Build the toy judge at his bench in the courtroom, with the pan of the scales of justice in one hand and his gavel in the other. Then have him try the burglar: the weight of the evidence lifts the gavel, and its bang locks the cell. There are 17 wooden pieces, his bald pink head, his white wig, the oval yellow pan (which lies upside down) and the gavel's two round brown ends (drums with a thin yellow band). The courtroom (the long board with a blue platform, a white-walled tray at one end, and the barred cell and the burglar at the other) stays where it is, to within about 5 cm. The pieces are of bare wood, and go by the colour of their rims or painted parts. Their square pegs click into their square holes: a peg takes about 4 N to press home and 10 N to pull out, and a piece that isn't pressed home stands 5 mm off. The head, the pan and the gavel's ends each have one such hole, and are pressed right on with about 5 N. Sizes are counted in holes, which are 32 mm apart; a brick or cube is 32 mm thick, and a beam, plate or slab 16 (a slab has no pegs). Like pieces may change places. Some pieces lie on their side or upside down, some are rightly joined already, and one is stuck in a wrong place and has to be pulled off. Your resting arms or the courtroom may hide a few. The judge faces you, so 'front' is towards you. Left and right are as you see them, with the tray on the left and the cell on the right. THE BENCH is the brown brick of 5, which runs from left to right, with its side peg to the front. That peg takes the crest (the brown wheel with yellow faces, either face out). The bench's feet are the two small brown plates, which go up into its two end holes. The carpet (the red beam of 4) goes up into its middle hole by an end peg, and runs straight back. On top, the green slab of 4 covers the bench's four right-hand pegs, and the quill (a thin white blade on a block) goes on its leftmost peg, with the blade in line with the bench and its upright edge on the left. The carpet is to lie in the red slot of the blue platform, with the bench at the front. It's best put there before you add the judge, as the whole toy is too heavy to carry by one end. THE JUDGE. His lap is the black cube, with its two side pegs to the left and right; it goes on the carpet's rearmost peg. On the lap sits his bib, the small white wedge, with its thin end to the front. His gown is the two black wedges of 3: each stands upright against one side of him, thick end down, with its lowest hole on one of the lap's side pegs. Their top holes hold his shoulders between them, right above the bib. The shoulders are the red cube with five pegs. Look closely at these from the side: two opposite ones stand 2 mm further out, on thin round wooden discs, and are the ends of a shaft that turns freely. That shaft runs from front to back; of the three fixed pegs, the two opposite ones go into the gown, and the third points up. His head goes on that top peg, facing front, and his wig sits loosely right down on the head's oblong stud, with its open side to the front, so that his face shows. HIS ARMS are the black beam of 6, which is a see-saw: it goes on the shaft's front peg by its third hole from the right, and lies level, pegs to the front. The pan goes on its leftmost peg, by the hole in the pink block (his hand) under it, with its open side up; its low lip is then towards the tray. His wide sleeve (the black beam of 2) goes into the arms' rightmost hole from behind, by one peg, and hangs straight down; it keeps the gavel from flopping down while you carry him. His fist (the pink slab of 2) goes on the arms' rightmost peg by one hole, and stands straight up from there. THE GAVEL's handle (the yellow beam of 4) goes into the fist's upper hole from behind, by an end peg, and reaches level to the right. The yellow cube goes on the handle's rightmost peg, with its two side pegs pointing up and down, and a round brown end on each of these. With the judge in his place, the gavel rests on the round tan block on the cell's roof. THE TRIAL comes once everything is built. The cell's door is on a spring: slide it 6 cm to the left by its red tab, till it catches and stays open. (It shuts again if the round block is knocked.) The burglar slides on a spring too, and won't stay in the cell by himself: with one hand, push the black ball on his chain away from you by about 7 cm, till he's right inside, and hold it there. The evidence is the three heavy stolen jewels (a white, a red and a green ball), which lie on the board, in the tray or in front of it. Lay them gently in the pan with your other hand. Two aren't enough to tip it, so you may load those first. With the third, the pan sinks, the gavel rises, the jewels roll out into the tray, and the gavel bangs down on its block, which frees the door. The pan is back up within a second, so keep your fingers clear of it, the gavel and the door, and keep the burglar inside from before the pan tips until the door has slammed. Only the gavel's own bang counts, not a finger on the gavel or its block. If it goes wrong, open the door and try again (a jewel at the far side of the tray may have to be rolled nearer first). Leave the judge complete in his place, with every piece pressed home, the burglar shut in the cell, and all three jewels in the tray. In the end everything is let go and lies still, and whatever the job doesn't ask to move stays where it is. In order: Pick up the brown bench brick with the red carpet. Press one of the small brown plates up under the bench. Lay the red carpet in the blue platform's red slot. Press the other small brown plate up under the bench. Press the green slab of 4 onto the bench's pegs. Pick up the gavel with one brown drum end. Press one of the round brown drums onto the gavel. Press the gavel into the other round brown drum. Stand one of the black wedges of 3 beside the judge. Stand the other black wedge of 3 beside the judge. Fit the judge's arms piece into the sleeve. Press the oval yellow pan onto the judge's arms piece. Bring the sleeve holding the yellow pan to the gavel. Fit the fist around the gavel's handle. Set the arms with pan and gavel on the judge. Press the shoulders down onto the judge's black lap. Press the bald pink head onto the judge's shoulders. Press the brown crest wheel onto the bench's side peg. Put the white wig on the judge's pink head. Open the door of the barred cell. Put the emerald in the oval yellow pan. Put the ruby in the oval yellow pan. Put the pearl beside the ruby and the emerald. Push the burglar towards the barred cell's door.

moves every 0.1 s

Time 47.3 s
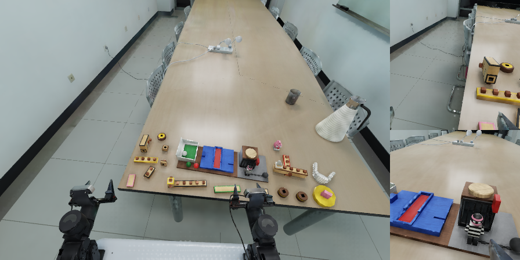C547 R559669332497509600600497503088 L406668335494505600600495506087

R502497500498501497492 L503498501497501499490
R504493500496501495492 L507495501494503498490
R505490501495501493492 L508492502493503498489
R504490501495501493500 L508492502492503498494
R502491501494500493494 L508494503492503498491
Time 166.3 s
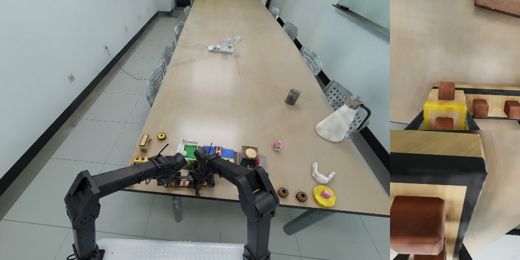C547 R496702346450587499502500400031 L476694346500596527600500502031

L500500500500500500469
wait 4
R505507497499500497490 L501497501501500500490
R511513494497501493490 L502494503502500499490
R515519491496501490490 L502492505503500499490
R520524488495502487490 L503490506504500498490
R520523489496502488490 L503490506504500498490
R523527487495502485490 L504488508505500498490
R526531486494502483490 L504486509505499498490
R528533485493502482490 L504485509506499498490
R528533486494502482490 L504485509506499498490
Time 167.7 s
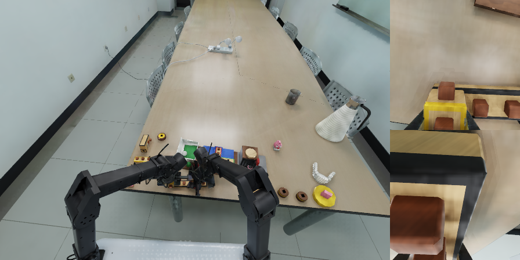C547 R496702346450587499502500400031 L476694346499596527600500501031

R528532486494502482490 L504483511507499497490
R528532486495502482490 L505480513508499497490
R528531486495502482490 L505480513508499497490
R528532486495502482490 L506480514508499496490
R528532486494502482490 L508479514508499495490
R528532486494502482490 L507479515509499496490
R528532486495502482490 L505479515510499497490
R528531486495502482490 L506480514509499497490
R528532486495502482490 L506480514508499496490
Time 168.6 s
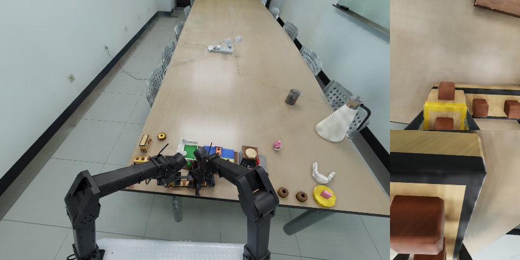C547 R496702346451587499502500400031 L476694346499596527600500501031

R528532486494502482490 L505480514508498496490
R528532486494502482490 L506480514509499496490
R528531486495502482490 L506480514509499496490
R528531486495502483490 L506480514509499496490
R528532486495502482490 L506480514508499496490
R528532486494502482490 L506480514509499496490
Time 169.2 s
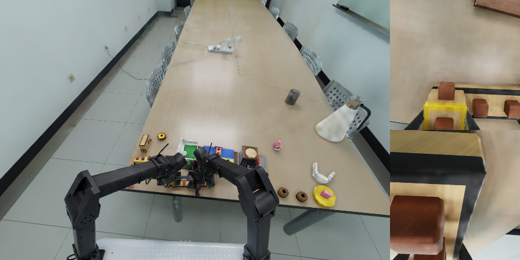C547 R496702346451587499502500400031 L476694346500596527600500501031

R528532486494502482490 L506480514509499496490
R528532486494502482490 L506480514508499496490
R528531486495502483490 L504483512508498497490
R528531486495502483490 L502486511507498497490
R528532486495502482490 L501487510507498498490
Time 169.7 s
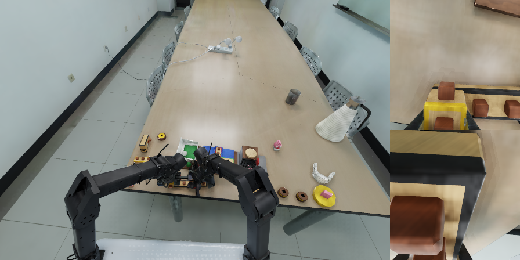C547 R496702346451587499502500400031 L476694346500596527600500501031

R528532486494502482490 L500489509506498498490
R528532486494502482490 L499491509505498499490
R528531486494502482490 L497493508505498500490
R528531486495502483490 L497494507505498500490
R528532486495502483490 L497493507505498500490
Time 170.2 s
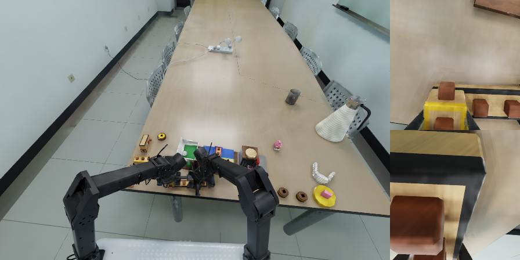C547 R496702346451587499502500400031 L476694346500596528600499501031

R528532486495502482490 L497493508504498500490
R528531486494502482490 L497493508504498500490
R528531486494502482490 L497493507504498500490
R528531486494502482490 L497493507504498500490
R528532486494502482490 L498493508504498500490
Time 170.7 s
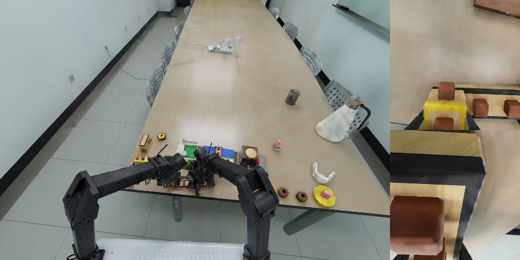C547 R496702346451587499502499400031 L476694346501596528600499501031

R528532486495502483490 L497493507504498500490
R528531486495502483490 L497493507504498500490
R528531486495502482490 L498493508504498500490
R528531486494502482490 L498493507504498500490
R528532486494502482490 L497493507504498501490
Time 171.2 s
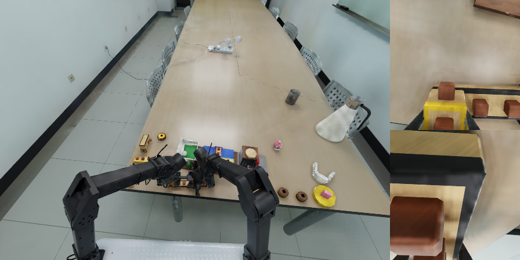C547 R496702346451587499502500400031 L476694346501596528600499501031

R528532486494502482490 L498493507504498500490
R528531486495502482490 L497493507504498500490
R528531486495502483490 L497493507504498501490
R528531486495502483490 L497493507504498501490
R528531486494502482490 L497493507504498500490
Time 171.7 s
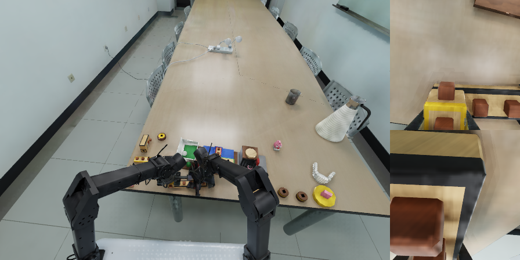C547 R496702346450587499502500400031 L476694346501596528600499501031

R528531486494502482490 L498491507504499501490
R528531486494502482490 L499490506503499501490
R528531486494502482490 L498490506503499501490
R528531486495502483490 L498490506504499500490
R528531486495502483490 L499490506504499500490
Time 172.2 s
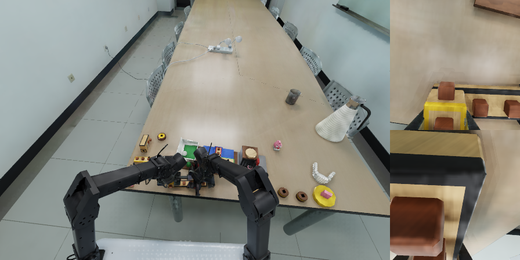C547 R496702346451587499502500400031 L476694346500596527600499501031

R528531486495502482490 L499490506504499500490
R528531486494502482490 L498490506504499500490
R528531486494502482490 L498490506504499500490
R528531486494502482490 L499490506504498500490
R528531486495502483490 L499490506504498500490
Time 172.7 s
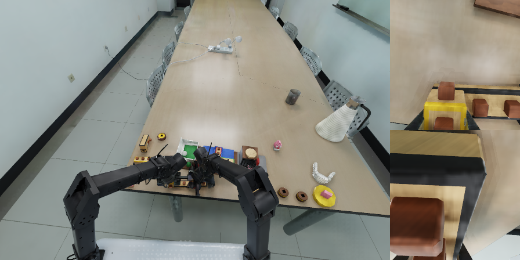C547 R496702346451587499502500400031 L476694346500596527600499501031

R528531486495502483490 L498490506504499500490
R528531486494502482490 L497485510506499501490
R528531486494502482490 L497480514507499502490
R528531486494502482490 L496480513507498502490
R528531486495502483490 L496482513507498502490
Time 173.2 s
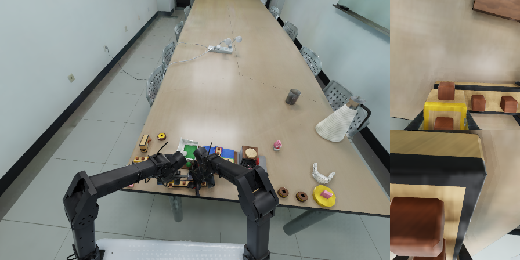C547 R496702346451587499502499400031 L475691348499596529600500502031

R528531486495501483490 L497489512507498501490
R528531486495501483490 L499496504503499501490
R528531486494502482490 L500497502
R528531486494502482490 L499497503
R528531486494502482490 L499497503
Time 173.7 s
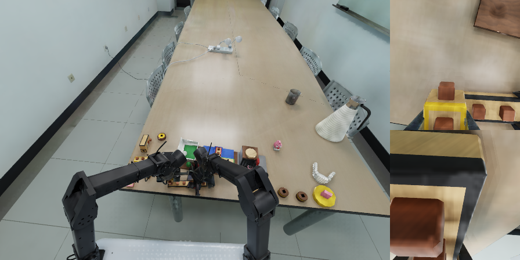C547 R496702346451587499502499400031 L475690349498595532600501503031

R528531486495502483490 L499497502
R528531486495502483490 L500497502
R528531486495501483490 L500497502
R528531486494501482490 L499497502
R528531486494502482490 L499497502
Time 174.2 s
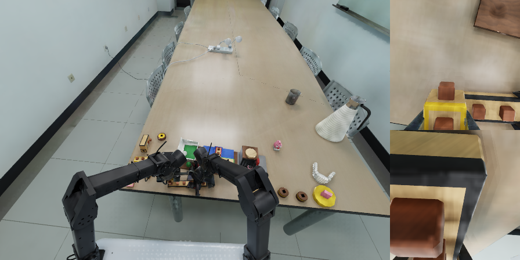C547 R496702346451587499502499400031 L475690349498595532600501503031

R528531486494502483490 L500497502
R528531486495502483490 L499497502
R528531486495502483490 L499497502
R528531486495502483490 L499497502
R528531486494501482490 L499497502
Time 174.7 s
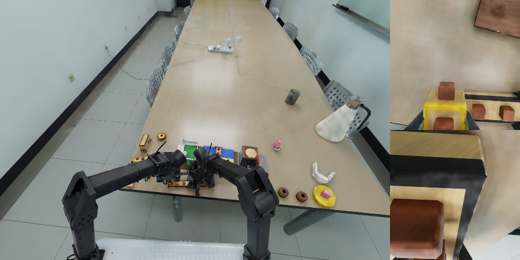C547 R496702346451587499502500400031 L475690350498595532600501503031

R528531486494501482490 L499497502
R528531486494502483490 L500497502
R528531486495502483490 L500497501
R528531486495502483490 L500498501
R528531486495502483490 L501498501
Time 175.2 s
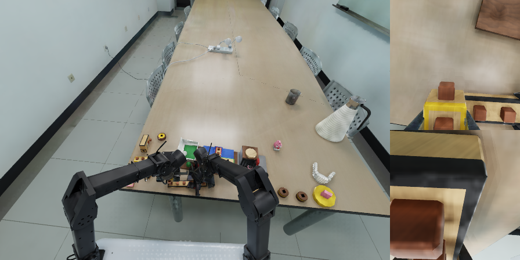C547 R496702346451587499502500400031 L475690350498594533600502503031

R528531486494502483490 L501498501
R528531486494501482490 L500498501
R528531486494501482490
R528531486495502483490
R528531486495502483490
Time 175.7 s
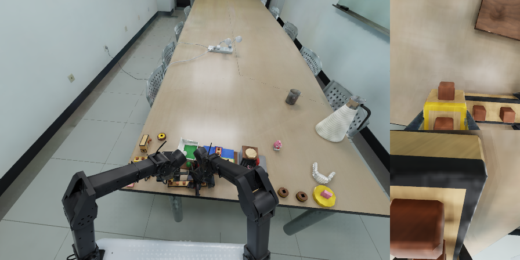C547 R496702346451587499502500400031 L475689350498594533600501503031

R528531486495502483490
R528531486494502483490
R528531486494502483490
R519521490496501488490
R511512494497501493490
R506507496498500496490
R501504496498500498490
R502505495
R503506495498500498490
R503506495498500498514
R503506495498500498512
R503506495498500498510
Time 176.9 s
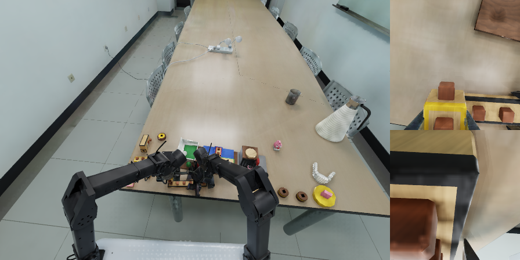C547 R495702346450586498502499400041 L475689350498594534600501503031

R504506497498500497500
R504506497499500497500
R504506497499500497500
R504506497499500497500
R504506497499500497500
R509497498499500497500
R514489498499500497500
R518480498499501497509
R517472500500500499509
R515465502501499501524
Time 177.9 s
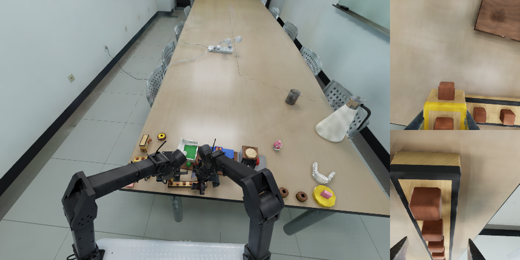C547 R502696345454589497500496400054 L475689350498594534600501503031

R517463501501498501520
R524459498505495503512
R530456495508492505500
R538457494513489506500
R542461493515487506500
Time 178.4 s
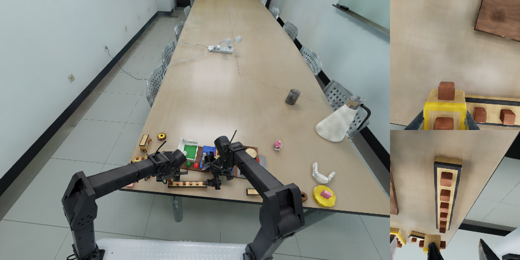C547 R514681345451587502506506400070 L475689350498594534600501503031

R540473496516486505500
R536484500515487504500
R531490502513488503500
R531490503514488502500
R533491502515488502500
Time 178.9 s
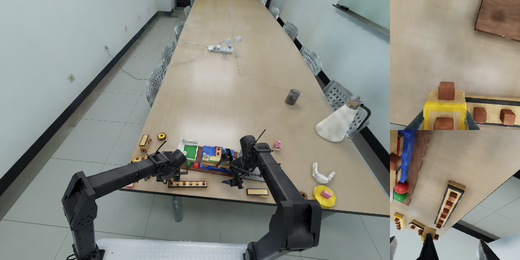C547 R535674346447584513523528407070 L475689350498594534600501503031

R531492502514489502500
R531493501514490501500
R532493501516489501500
R529493500515490501500
R529493499516490500500
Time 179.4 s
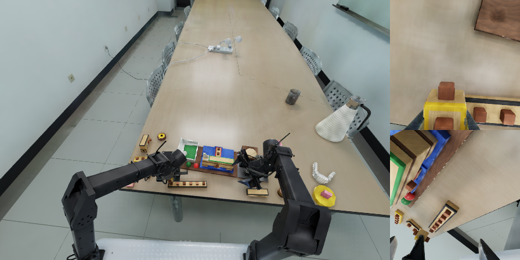C547 R552673346446581522534545417070 L475689350498594534600501503031

R531494498517490499500
R528494499515492499500
R528494497516491498500
R530494496518491498500
R527494496516492498500
